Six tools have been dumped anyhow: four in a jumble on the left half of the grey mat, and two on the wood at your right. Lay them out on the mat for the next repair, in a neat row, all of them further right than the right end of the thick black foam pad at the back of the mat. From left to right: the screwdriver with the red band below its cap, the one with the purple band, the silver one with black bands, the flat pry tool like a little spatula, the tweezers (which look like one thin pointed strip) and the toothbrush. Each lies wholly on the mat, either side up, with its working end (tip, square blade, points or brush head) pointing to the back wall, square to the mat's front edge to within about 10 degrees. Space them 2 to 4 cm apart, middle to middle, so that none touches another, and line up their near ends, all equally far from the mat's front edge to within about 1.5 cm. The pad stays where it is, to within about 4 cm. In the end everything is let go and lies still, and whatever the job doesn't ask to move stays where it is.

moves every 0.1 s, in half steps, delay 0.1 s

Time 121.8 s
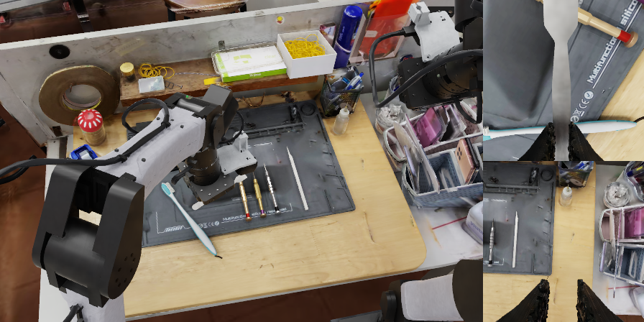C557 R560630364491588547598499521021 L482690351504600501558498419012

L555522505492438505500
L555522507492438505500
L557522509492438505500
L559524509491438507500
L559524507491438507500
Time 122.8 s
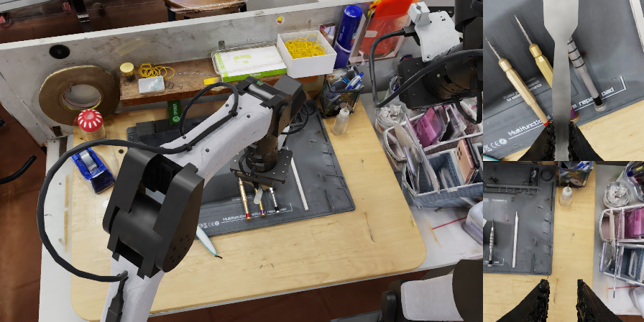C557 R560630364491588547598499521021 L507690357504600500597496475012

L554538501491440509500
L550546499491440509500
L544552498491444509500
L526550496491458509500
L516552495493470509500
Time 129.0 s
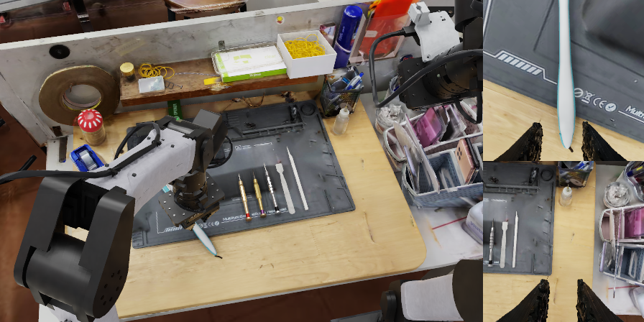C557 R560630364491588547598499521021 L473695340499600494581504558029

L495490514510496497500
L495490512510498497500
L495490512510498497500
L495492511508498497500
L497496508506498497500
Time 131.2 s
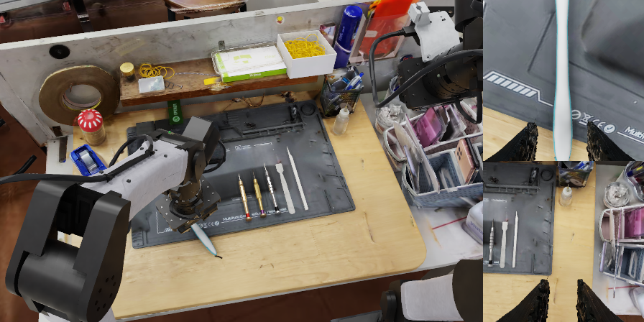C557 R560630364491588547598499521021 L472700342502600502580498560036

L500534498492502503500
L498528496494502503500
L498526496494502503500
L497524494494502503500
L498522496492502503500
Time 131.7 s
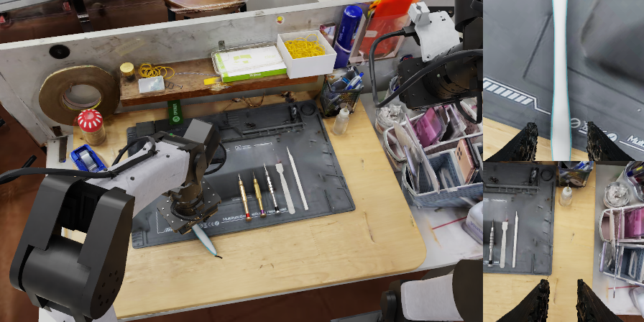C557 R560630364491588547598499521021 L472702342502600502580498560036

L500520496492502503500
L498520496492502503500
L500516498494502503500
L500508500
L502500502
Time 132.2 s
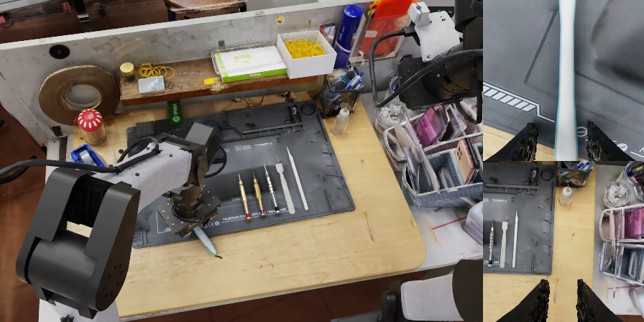C557 R560630364491588547598499521021 L472704341500600498580501560036

L502500504
hold
hold
hold
hold
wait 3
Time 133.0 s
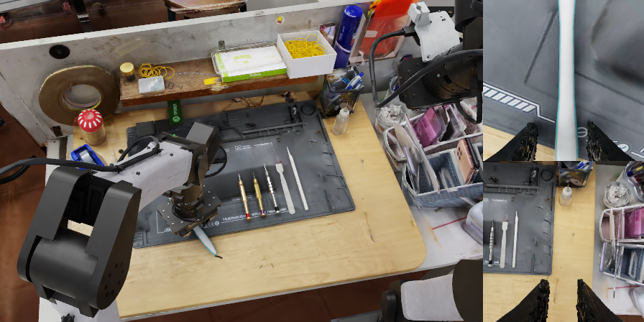C557 R560630364491588547598499521021 L472704341500600498580501559036

L502500502502500500495
L500500504502500500495
L500500502502500500490
L498500500500500500490
L498500498500500500490
L497500494498500500490
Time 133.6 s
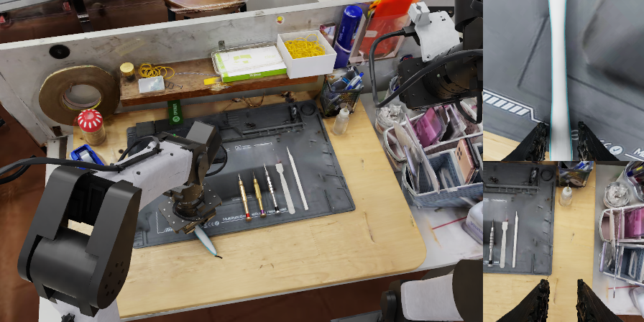C557 R560630364491588547598499521021 L472704342501600500580500560021

L497500494498500500490
L499500492498500500492
L499500492498500500494
L499500492498500500495
L499500492498500500495
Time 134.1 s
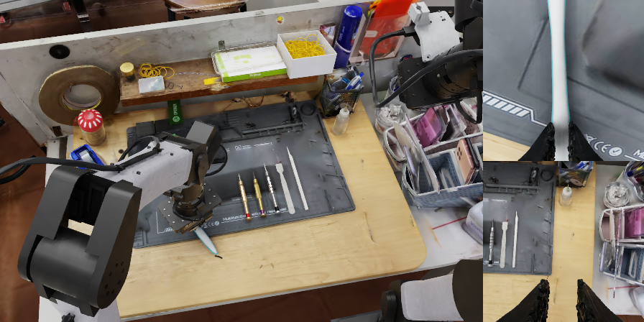C557 R560630364491588547598499521021 L472704343500600500580500560011

L499500492498500500495
L499488494498500500505
L497476494
L497454494
L499432494
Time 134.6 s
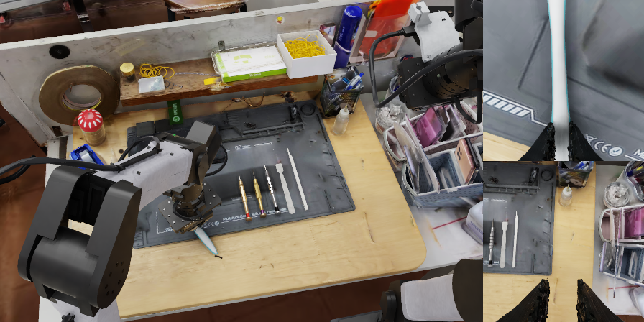C557 R560630364491588547598499521021 L472704342500600499580501560011

L502424498
L502424500
L499442494
L497460492
L497470492
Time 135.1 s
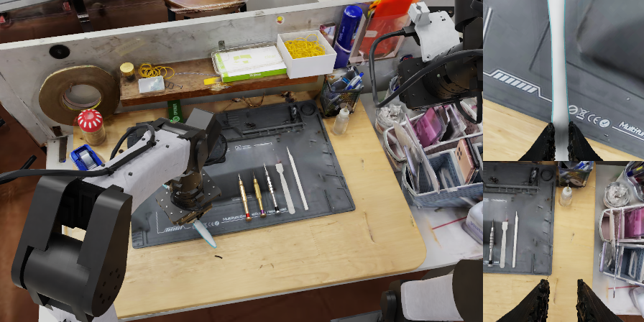C557 R560630364491588547598499521021 L472696342500600498580502559011

L500472496
L502472500
L502472500
L502476502
L502482502
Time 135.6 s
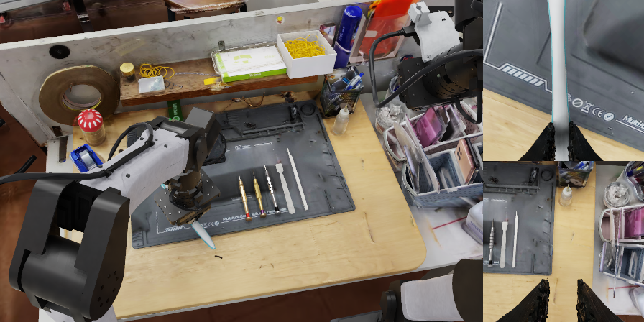C557 R560630364491588547598499521021 L472694342500600498580501560011

L502494500
hold
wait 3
L517502507500502496500
L533502513500506496500
L559500527501512492500
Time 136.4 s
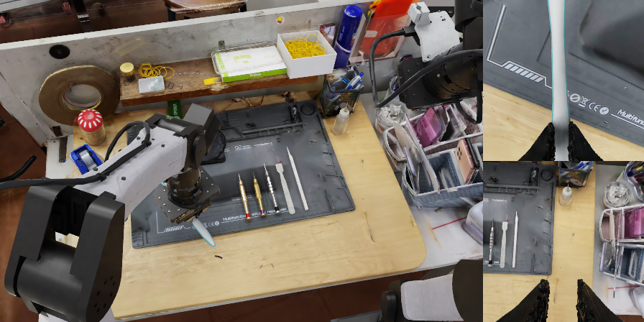C557 R560630364491588547598499521021 L472692342500600500580500559011

L579506531499518490500
L572518522495516492500
L574522519493516493500
L576520521495518490500
L581516527497518490500
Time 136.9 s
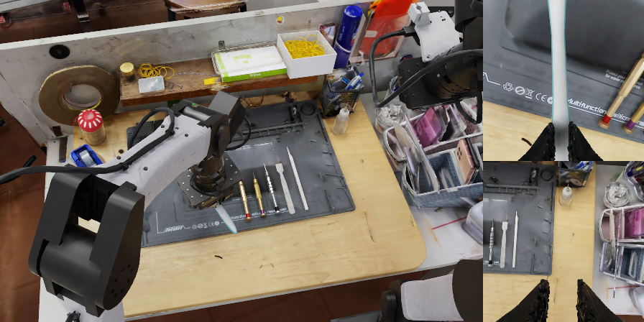C557 R560630364491588547598499521021 L486690350506600503586493551011

L585518526497520490500
L587520526497522490500
L583522525497522490500
L585522524495522490500
L587522524497522490500
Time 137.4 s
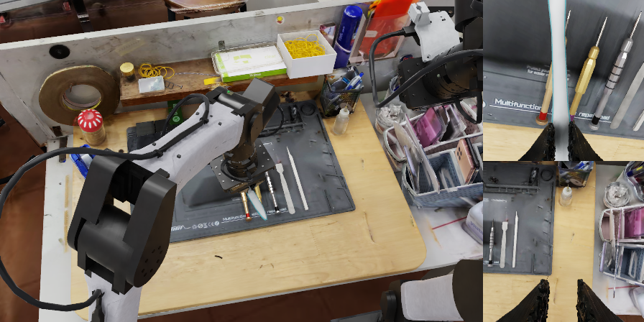C557 R560630364491588547598499521021 L500689356512599505590487542011

L585522524497522492500
L584526520497524492500
L586526522497524492500
L580528521497524492500
L582534521497524492500
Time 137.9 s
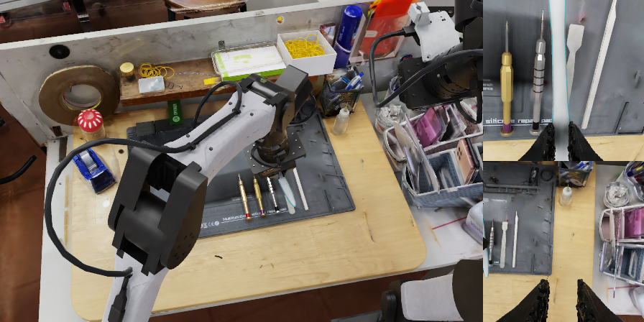C557 R560630364491588547598499521021 L517688364519598507593479530011

L580540517497524492500
L563540510495518494500
L553548505496518496500
L546550502496516496500
L538548503496514498500
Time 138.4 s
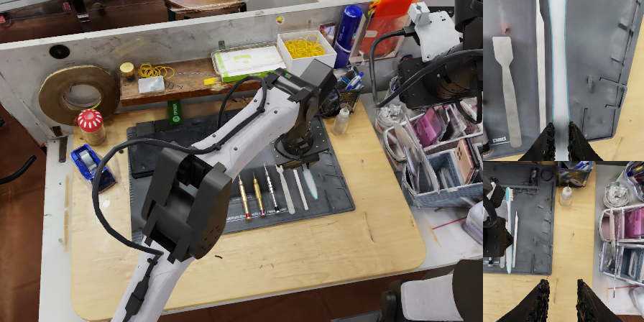C557 R560630364491588547598499521021 L528690369525597507595475520011

L534554499496512498500
L528556497496510498500
L524554498496508498500
L522556500496506498500
L522558498496506498500
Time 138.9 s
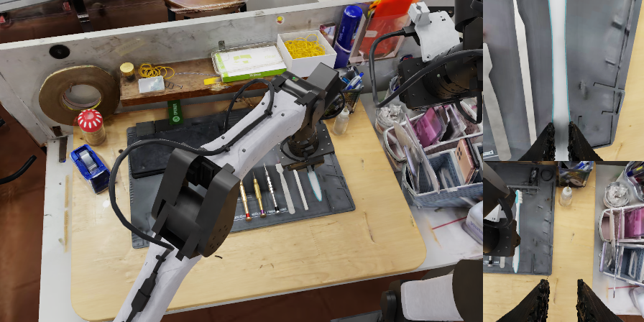C557 R560630364491588547598499521021 L531694369525597505595475518011

L522554498498506498500
L522554500498506498500
L520556500500506496500
L520560500498506498500
L518560500498506498500
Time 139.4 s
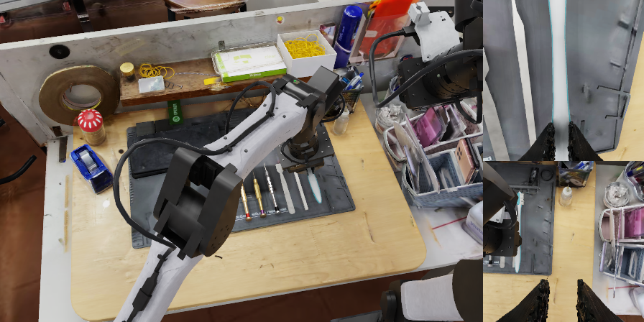C557 R560630364491588547598499521021 L531696369524597504595476518011

L520550502500506496500
L520546502500506496500
L520546500500506496500
L518544500500506496500
L518544498498506498500
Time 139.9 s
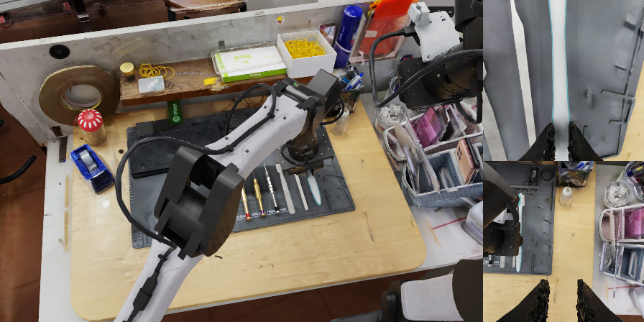C557 R560630364491588547598499521021 L531697369524597504595475518011

L516538499
L514528499
L510508501
L505494506
L500492504
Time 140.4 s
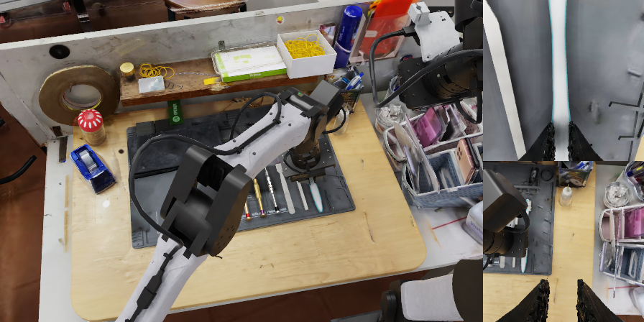C557 R560630364491588547598499521021 L534704369525597502596475515011

L498492504
L498494502
L498494502
L498494502
L498494502
L498494502
L498494502
L498494502
L498494502
L498494502
L500494502502500498515
L500494502502500498515
L500494500502500500510
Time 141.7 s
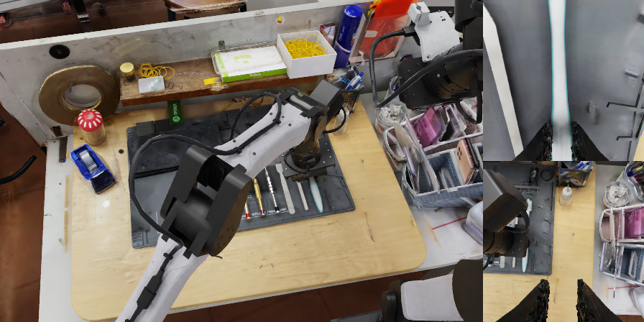C557 R560630364491588547598499521021 L534703369526597502595474515020

L498494498
L492482499
L488468499
L482446498509498507500
L477422494517496513500
L469402487530494519500
L464396477534492525500
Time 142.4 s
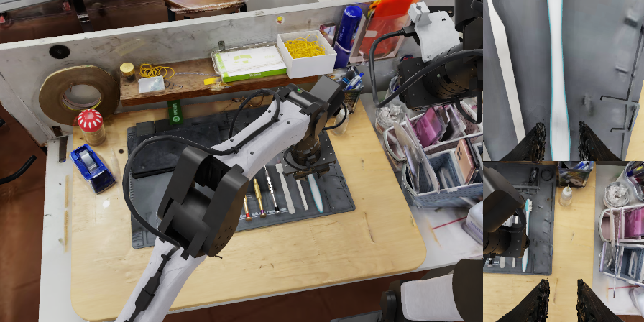C557 R560630364491588547598499521021 L533698369524597507596475515025

L462408461537490531500
L462424459539488533500
L452438454537484535500
L448440459539482535500
L450440462541482530500
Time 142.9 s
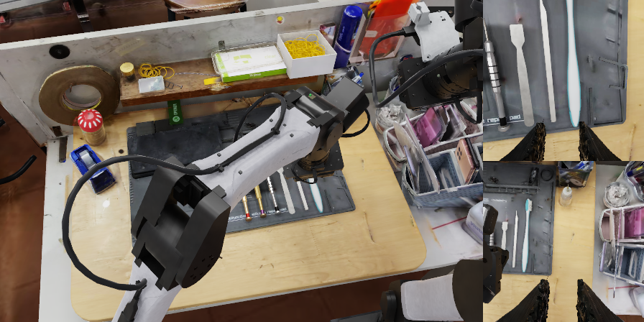C557 R560630364491588547598499521021 L528681360508596527599488511025

L453442464543482528500
L459454472536484523500
L464462483532484519500
L472476497523486512500
L474486502515488509500
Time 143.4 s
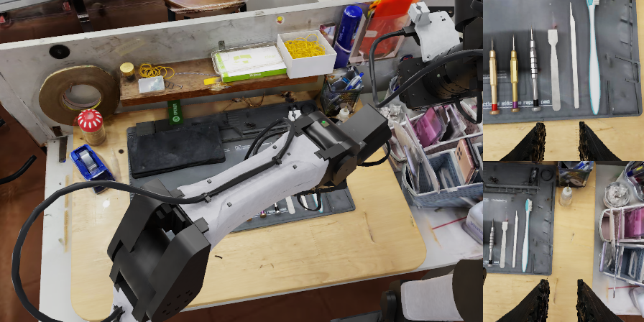C557 R560630364491588547598499521021 L523673352495589545599499514025

L480490504511490507500
L484490501509492505500
L486490501509494505500
L488490501508494503500
L490492499506496503500
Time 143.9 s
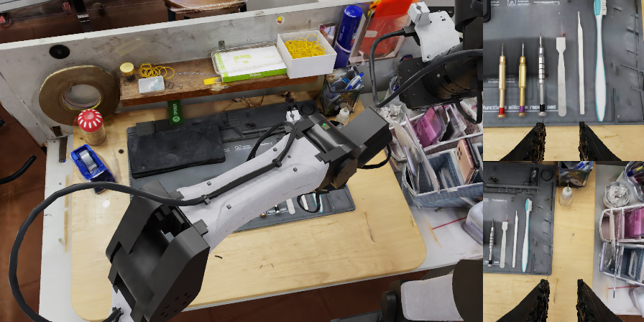C557 R560630364491588547598499521021 L521672353491587548599501517025

L494494499
L496496498
hold
hold
hold
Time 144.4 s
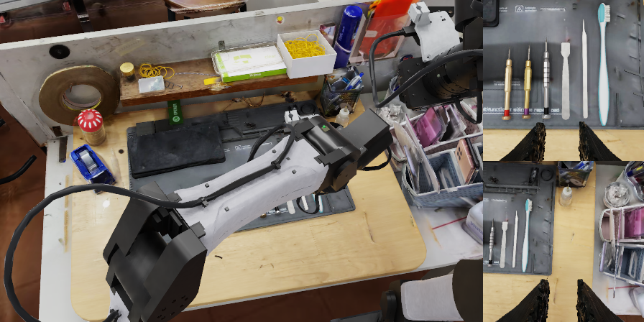C557 R560630364491588547598499521021 L520671353489586550598501518025

hold
hold
hold
hold
hold
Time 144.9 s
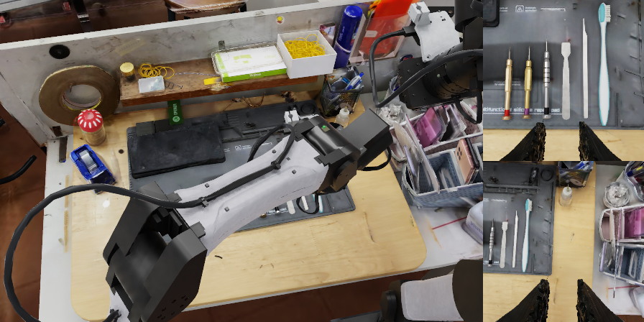C557 R560630364491588547598499521021 L520671353489586550598501518025

hold
hold
hold
hold
hold
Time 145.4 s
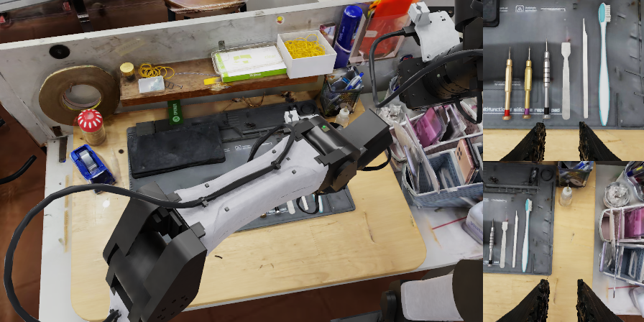C557 R560630364491588547598499521021 L520671353489586550598501518025

hold
hold
hold
hold
hold
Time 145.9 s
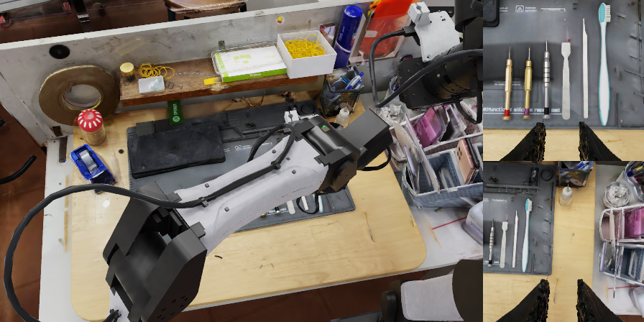C557 R560630364491588547598499521021 L520671353489586550598501518025

done
